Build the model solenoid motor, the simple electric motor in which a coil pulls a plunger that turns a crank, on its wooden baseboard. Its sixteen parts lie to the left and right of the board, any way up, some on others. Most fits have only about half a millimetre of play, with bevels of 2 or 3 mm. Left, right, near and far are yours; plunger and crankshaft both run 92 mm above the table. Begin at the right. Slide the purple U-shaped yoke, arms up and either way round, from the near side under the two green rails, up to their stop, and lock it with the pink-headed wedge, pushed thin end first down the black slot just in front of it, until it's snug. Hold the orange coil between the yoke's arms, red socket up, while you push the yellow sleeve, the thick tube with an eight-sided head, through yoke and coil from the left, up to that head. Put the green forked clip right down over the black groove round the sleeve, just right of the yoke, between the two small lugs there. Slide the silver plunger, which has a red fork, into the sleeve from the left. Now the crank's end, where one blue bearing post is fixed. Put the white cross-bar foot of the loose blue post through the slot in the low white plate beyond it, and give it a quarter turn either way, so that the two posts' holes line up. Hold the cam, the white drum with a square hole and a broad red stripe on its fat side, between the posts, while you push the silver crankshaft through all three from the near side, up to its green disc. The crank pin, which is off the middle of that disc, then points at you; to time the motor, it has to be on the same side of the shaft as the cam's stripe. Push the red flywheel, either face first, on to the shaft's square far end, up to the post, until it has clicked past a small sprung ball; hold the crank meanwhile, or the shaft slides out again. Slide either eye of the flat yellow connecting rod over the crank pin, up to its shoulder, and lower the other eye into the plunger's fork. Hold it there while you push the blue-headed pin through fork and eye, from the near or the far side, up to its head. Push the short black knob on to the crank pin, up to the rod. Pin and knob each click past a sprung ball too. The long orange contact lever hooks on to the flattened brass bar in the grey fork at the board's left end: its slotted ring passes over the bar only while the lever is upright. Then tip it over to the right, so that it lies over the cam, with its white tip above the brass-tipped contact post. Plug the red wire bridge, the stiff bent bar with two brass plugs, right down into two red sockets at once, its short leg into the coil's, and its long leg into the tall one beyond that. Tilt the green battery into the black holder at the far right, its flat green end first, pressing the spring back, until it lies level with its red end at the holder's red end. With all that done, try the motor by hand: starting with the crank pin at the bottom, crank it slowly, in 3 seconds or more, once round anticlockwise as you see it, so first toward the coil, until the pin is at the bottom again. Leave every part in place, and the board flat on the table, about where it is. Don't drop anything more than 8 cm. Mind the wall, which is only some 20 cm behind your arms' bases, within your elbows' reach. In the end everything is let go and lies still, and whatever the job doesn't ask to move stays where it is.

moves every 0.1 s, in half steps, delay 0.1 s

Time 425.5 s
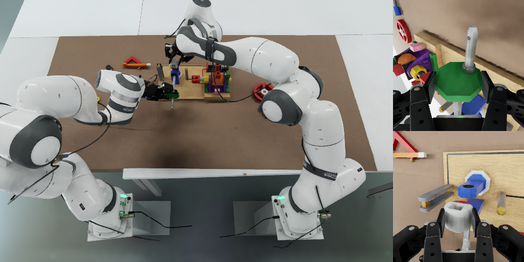C565 R467729445462592501592538498040e570658353 L468739408569568525430571501061e394624307

R505504497e471502482
R504494495e458500471
R500474491e454496464
R497456490503496496490e460492461
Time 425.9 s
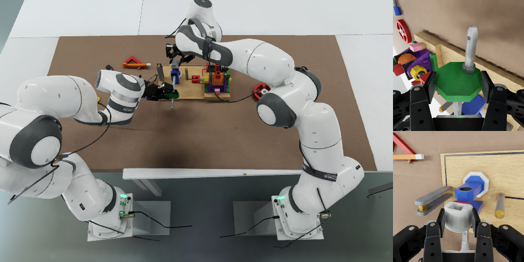C565 R467730446461592500592539496040e567659351 L468739408569568525430571501061e394624307

R497452490e471490468
R499464489e486490478
R504478491
R507490492
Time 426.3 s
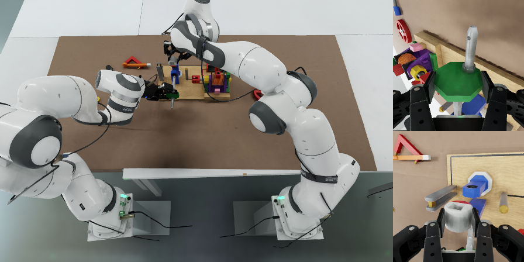C565 R466725446462592502592538497040e562659347 L468739408569568525430571501061e394624307

R509494491
R508494489
R506494490
R504494491
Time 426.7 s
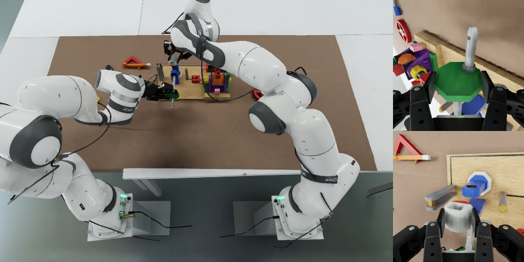C565 R466725446462593501592538497040e561659347 L468739408569568525430571501061e394624307

R503492494
R502494495
R502496495
hold
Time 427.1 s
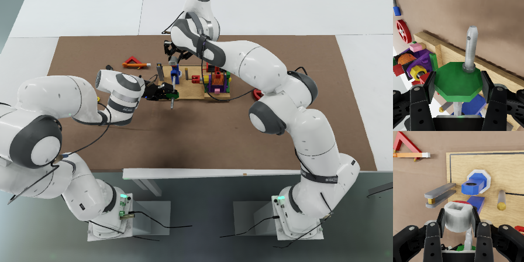C565 R467724445462593500593538498040e562659347 L468739408569568525429571501061e394624307

hold
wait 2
R502504499
hold
hold
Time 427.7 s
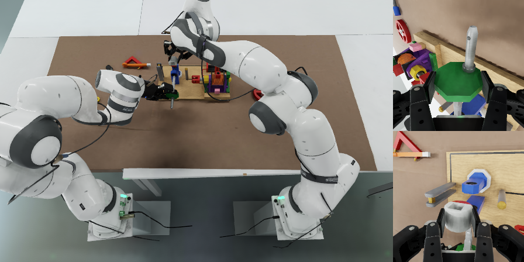C565 R467724444463593500593537498040e562658347 L468739408569568525429571501061e394624307

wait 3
R500504500
R500510500501500497490
R499516503502500495490
R499520503502500495490
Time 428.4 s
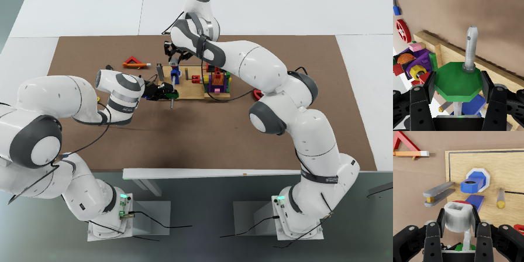C565 R467725444463593500593537498040e562658347 L468740408569568525429571501061e394624307

R498524505502500492490
R500528509501500490490
R501524511502500492490
R501520513502502492490
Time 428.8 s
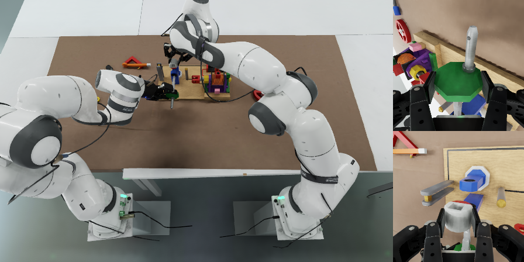C565 R467726443464593499593536498040e561658346 L468740408569568525429571501061e394624307

R501516513503502494490
R501512513503502494490
R499512514503502494490
R499512514503502494490
R499512514503502494490
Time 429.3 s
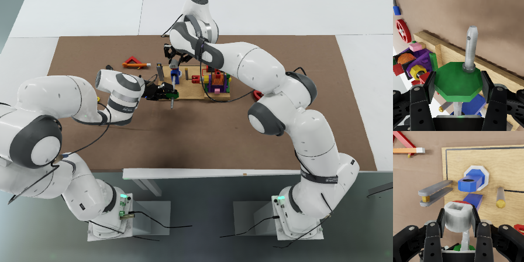C565 R467727443465594499594535498040e561659346 L468739408569568525429571501061e394624307

R498508513503502494490
R499504510
R498500505
R499498503
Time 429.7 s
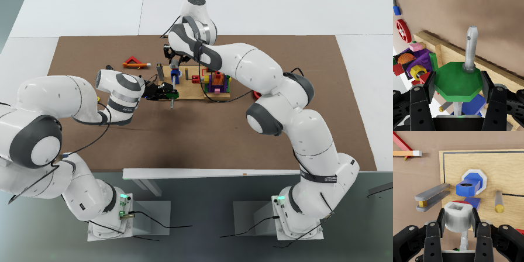C565 R467729444467595501595533499040e560661347 L468739408569568525429571501061e394624307

hold
hold
hold
hold
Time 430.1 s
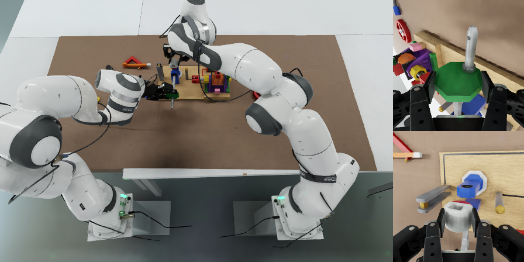C565 R467729445468595501595532498040e559661348 L468739408569568525429571501061e394624307

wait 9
R501504497
R501508497
R502510499
R500512500
R498508501
R498506501
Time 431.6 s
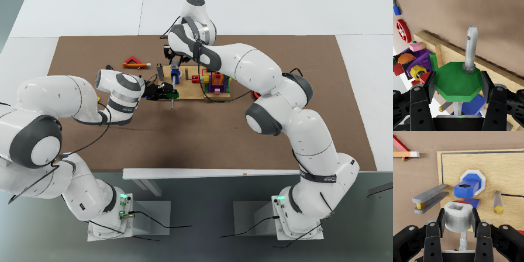C565 R467730444468595500595532498040e559661348 L468739408569568525429571501061e394624307

R498506501
R498506501
R498506501
R498506501
R497504499
R497502499
R496500497
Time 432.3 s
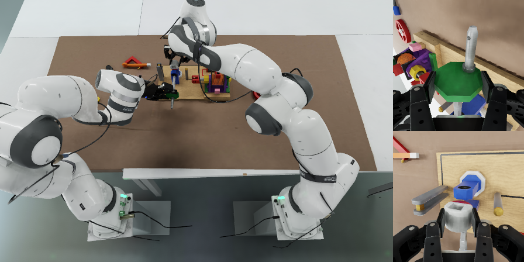C565 R467731445468595501595532498040e559661348 L468740408569568525429571501061e394624307

R496498497
R496496497
R496496497
R496496497
R498496497
R498496497
R498496497
R499496498
R499496498
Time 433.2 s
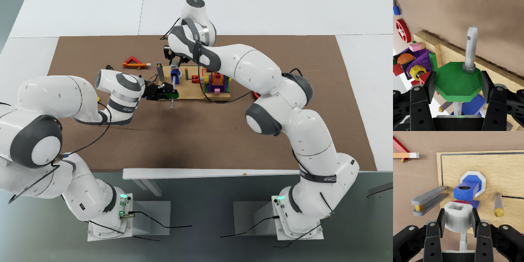C565 R467731445468595501595532498040e559661347 L468740408569568525429571501061e394624307

R499496498
R501496497
R501498497
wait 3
R501506497
R501512497499498503490
R501518497
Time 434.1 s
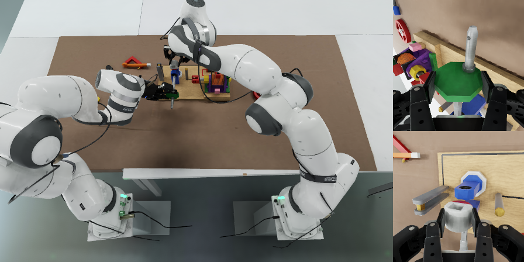C565 R467731445468595501595532499040e559661347 L468740408569568525429571501061e394624307

R501522497
R501522497
R501518497498506501490
R501514497498512501490
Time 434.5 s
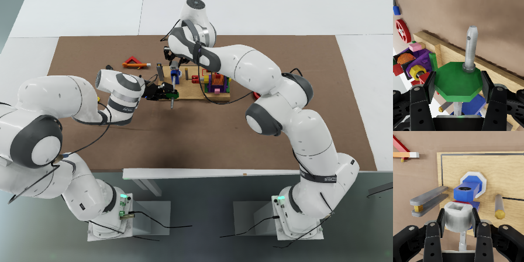C565 R467732445468595502595532499040e559661347 L468740408569568525429571501061e394624307

R501514497498516501490
R501516497497520502490
R501516497497514499490
R501518497497508499490
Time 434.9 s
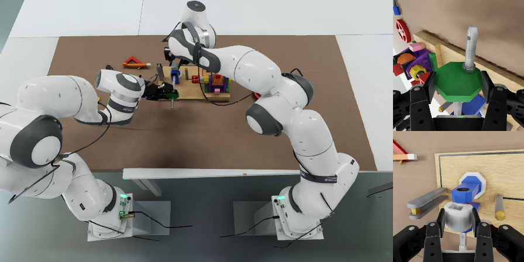C565 R467734445467594503594533496040e560660347 L468740408569568525429571501061e394624307

R501520497497496499490
R501522497497486499490
R499526498497480499490
R499530498496478500490
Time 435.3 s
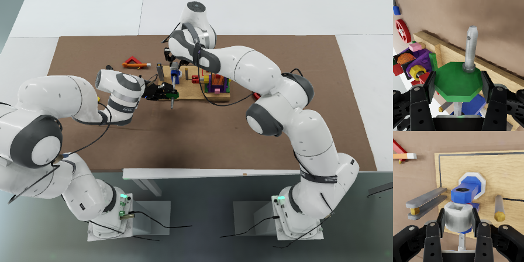C565 R467734445467594503594533499040e560660347 L468740408569568525429571501061e394624307

R499532498495486498490
R498534497493492499490
R495536496493504499490
R494534497493514499490
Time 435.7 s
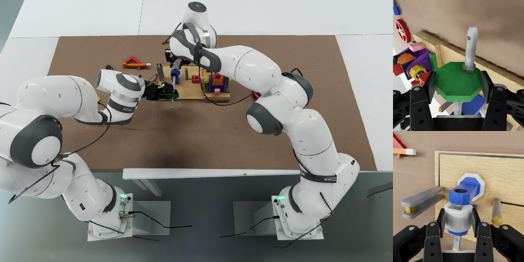C565 R468736445467594501594533505040e560661348 L468740408569568525429571501061e394624307

R494532497494518501490
R494532497496522500490
R492526498496516500490
R492518498496510500490
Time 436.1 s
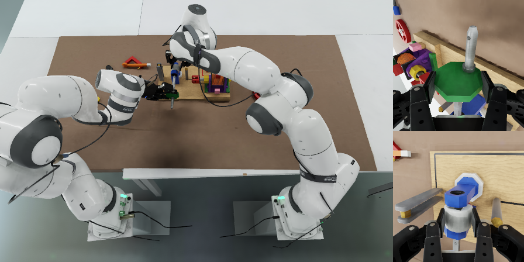C565 R468738445467595502595533500040e560661348 L468740408569568525429571501061e394624307

R495512498497504499490
R495512498497500499490
R495512498
R495512498
R495512498
R495512498
R495512498
R495512498
R495512498
R495512498
R495512507497494499490
R494512515497490499490
R495512519497486499490
R495512519497488502490
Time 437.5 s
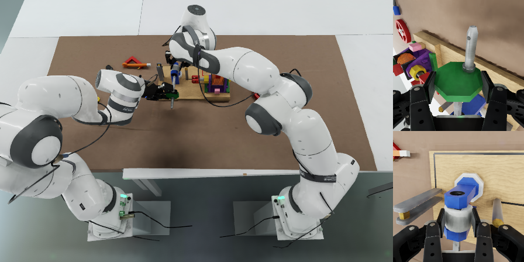C565 R468739445468595501595532501040e559662348 L468740408569568525429571501061e394624307

R495510519498500501490
R495508519499512503490
R495504512500516504490
R495500507500520504490
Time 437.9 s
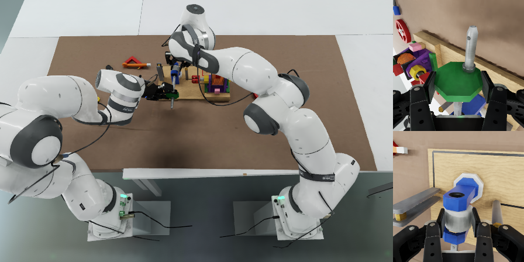C565 R468740445469595499595531503040e559665349 L468740408569568525429571501061e394624307

R496500500502520503490
R499498498502520503490
R502494499501510502490
R506492499501500502490
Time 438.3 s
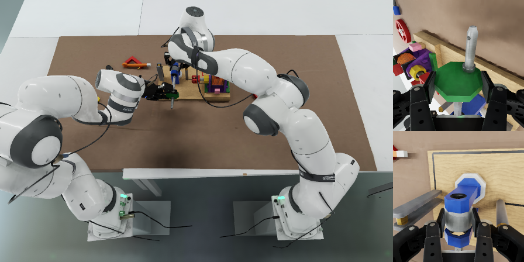C565 R466741445468595501595532498040e558664349 L468740408569568525429571501061e394624307

R506492499
R506492499
R506492499
R506492499
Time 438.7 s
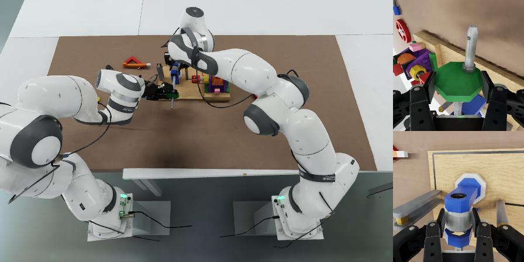C565 R466741445468595501595532499040e558664348 L468740408569568525429571501061e394624307

R506492499
R504494500
R504496500
hold
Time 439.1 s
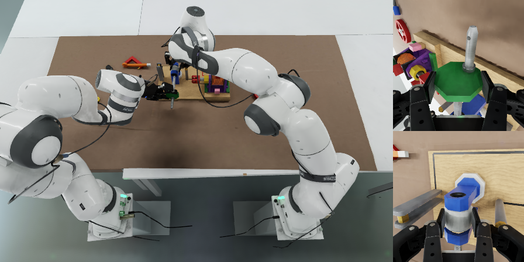C565 R467740445468595501595532499040e559663348 L468740408569568525429571501061e394624307

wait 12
L500500504
L502500508
L501502511
L502502515
L503502514
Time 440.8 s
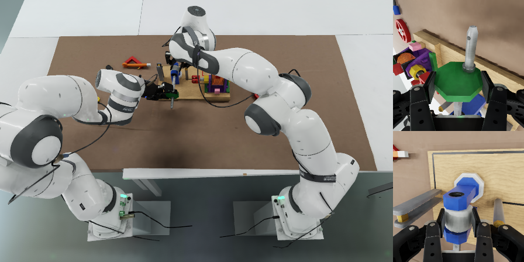C565 R467740445467595501595533498040e559662348 L468739408569568525429571501061e394624307

L502502512
L502500508
L501500506
L501500506
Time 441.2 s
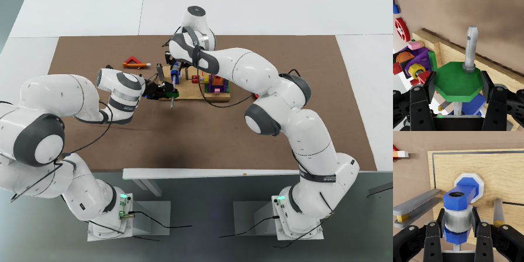C565 R467740445467595501595533498040e559662348 L468740409568568525429570501061e396624308

L500500504
hold
hold
hold
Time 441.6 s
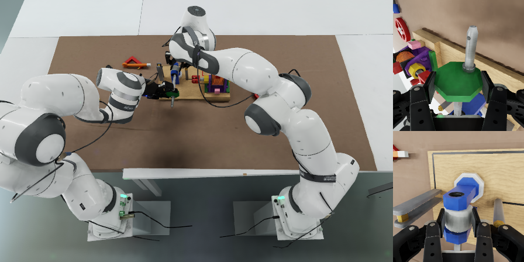C565 R467740445467595501595533498040e559662348 L468740410569568525429571501061e396624308

hold
L500502504
L500504509498500501490
L502504515
L502504520
L503504517
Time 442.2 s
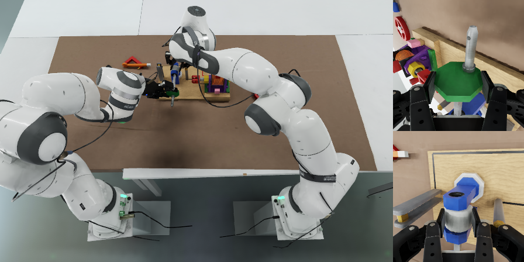C565 R467740445467595501595533498040e559662348 L468740411569568525429571501061e397625309

L501504518
L500504516
L499502514
L500502516
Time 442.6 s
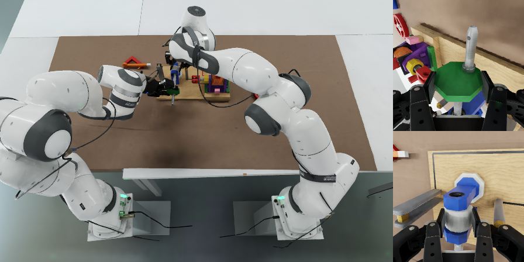C565 R467740445467595501595533499040e559662348 L468740414569568525429571500061e399625311

L498502517
L499502514
L498502517
L500502516
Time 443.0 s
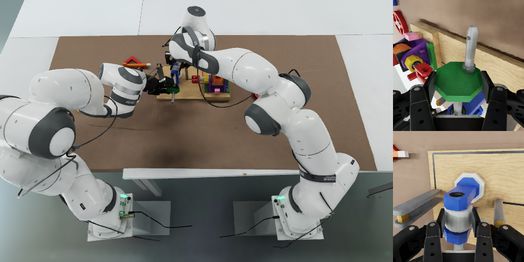C565 R467740445467595501595533499040e559663348 L468740416569568525430571500061e400625312

L499502514
L499502514
L498502517
L499502514
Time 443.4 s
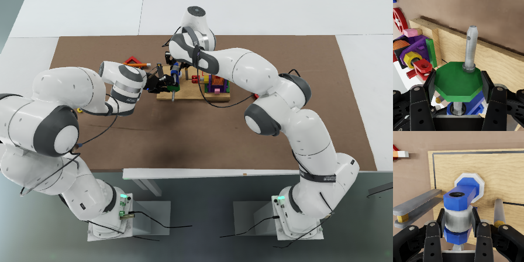C565 R467740445467595501595533499040e559663348 L469740419569568525430571500061e402626314

R500500500500500500514 L497502515
R498500501500500500507 L497502515
R500500500500500500507 L499502514
L499502514
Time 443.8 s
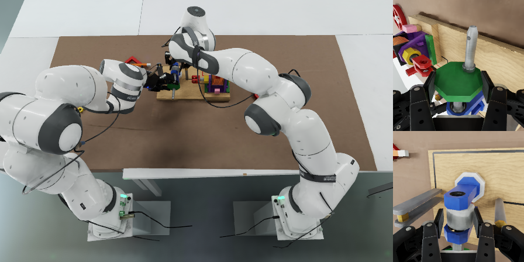C565 R467740444467594500594533499047e559663348 L468740421569568525430571500061e403626315

R508498510 L500502516
R509496511 L501502513
R509496511 L502500515
R508496510 L500500516
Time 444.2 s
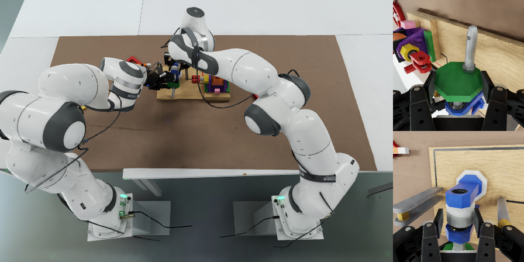C565 R466741444467594500594533499047e559663348 L468740424569568525430571500061e405627316

R505496509 L500500516
R503496505 L500502516
R500496504 L499502519
L500502516
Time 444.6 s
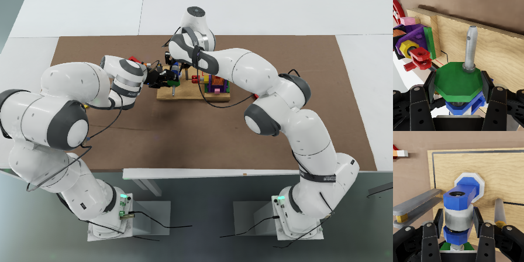C565 R467741445468595501595532499047e559663348 L468740426569568525430571500061e406627318

L500502516
L500502516
L499502514
L497500515500500512490
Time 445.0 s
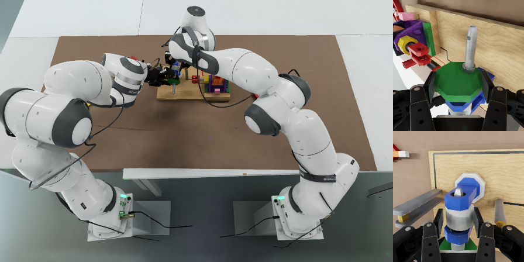C565 R467740445467595501595533499047e559663348 L469740429569568525430571500061e407628319

L494496515501500522490
L497496511502500520490
L498496513504498523490
L497498515505498525490
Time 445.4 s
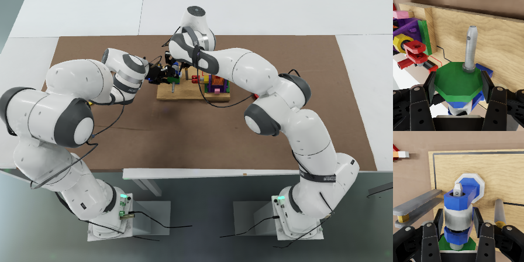C565 R467740445467595501595533499047e559663348 L468740430565572524425566501061e408628320

L498496517503496514490
L497496520504496500490
L496496521504496482490
L497494523504496466490
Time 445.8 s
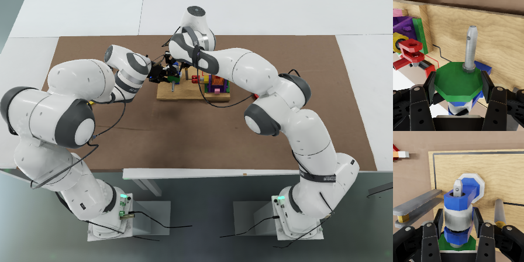C565 R467740445467595501595533499047e559663348 L468740432561575525422563500061e409628320

L497494523504500459490
L495494524504500459490
L495494524504500475490
L494496526506498490490
